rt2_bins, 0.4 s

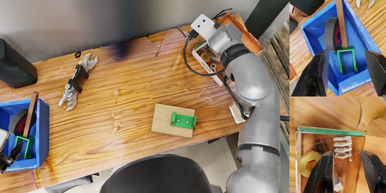R 403 -297 42, 38 -21 -90, 42 -83 37, 34. L 247 305 128, 61 -20 -77, -58 -78 -25, 46. Camera 87 15 698, 30 -8 -95, -27 -96 0

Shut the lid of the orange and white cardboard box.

0 117 138 144 147 116 115 150 128 128 128 128 128 128 109
